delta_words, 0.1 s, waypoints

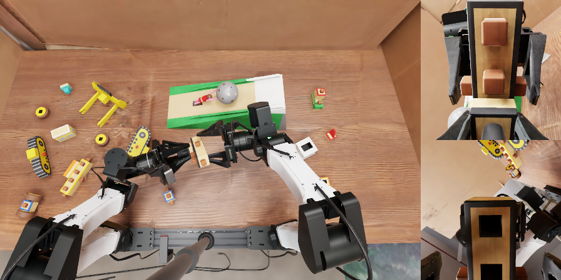R -21 650 203, -98 17 -12, 20 69 -69, 72. L -66 650 190, 96 0 28, 20 71 -68, 31. Camera 850, 0 95 33, 100 0 0

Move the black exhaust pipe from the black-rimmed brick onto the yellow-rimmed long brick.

R down 1 away 3 tipaway 1 cw 1 tipright 1 L right 0 tipaway 0 close 31
